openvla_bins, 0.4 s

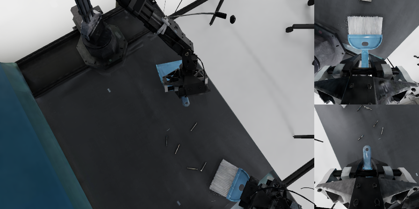R 100 -34 703, 8 64 77, -98 18 -5, 22. L 343 318 650, -5 16 99, 47 -87 16, 24. Camera 792, 0 -18 -98

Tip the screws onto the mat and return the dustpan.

134 124 129 129 127 118 0 128 128 128 128 128 128 0
